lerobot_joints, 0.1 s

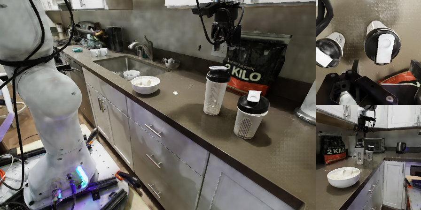R joints 9 -1 -26 -107 -1 114 14, 570 -176 271, 13 -4 -99, 49 87 2, 88. Camera -23 -491 408, 56 66 -50, 76 -65 0
{"j1.pos": 8.8, "j2.pos": -1.2, "j3.pos": -25.8, "j4.pos": -106.7, "j5.pos": -0.7, "j6.pos": 114.1, "j7.pos": 13.7, "grip.pos": 100}

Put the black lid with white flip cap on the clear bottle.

{"j1.pos": 9.4, "j2.pos": -1.4, "j3.pos": -26.0, "j4.pos": -106.4, "j5.pos": -2.5, "j6.pos": 112.5, "j7.pos": 15.6, "grip.pos": 100}
